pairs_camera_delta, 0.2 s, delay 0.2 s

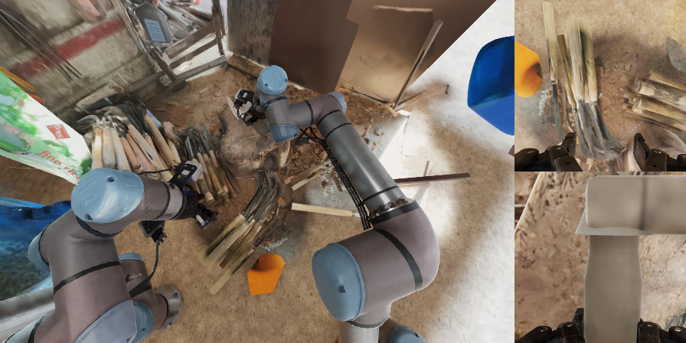R -4 -219 792, -15 6 99, -83 53 -16, 50. L -146 100 551, 24 22 95, -66 -68 32, 64. Camera 875, -4 -40 -92

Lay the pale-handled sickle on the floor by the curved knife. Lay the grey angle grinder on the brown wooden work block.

R: position x=-2 y=+13 z=+27 rotation rx=+0.0 ry=+0.2 rz=+0.3 grip=-40 | L: position x=+0 y=+0 z=+0 grip=-1
